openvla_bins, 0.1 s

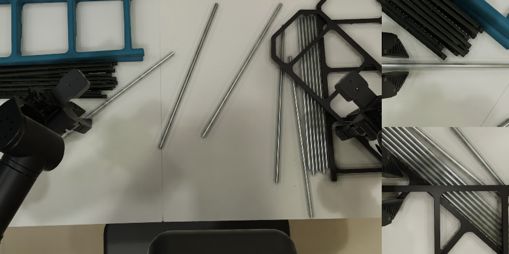R 385 -6 1139, -10 8 99, 72 -69 12, 36. L -270 -22 1155, 16 3 99, 62 78 -12, 23. Camera 1156, 0 -17 -99

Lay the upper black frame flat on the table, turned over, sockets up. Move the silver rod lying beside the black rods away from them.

128 128 129 128 128 128 83 128 128 129 128 128 128 52
